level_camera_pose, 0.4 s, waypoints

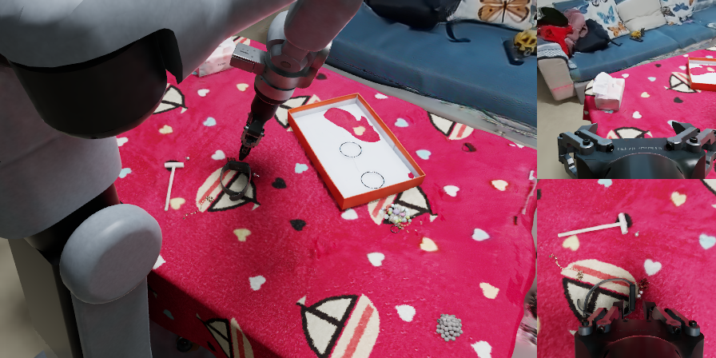R -57 723 751, -34 94 7, 20 0 98, 26. L -354 539 924, 67 58 47, 55 4 -83, 102. Camera 780, 0 73 68, 100 0 0
R486681438466594507520500598026 L412635481567558547555504417102

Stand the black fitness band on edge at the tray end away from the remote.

R484690438467594507522500598026
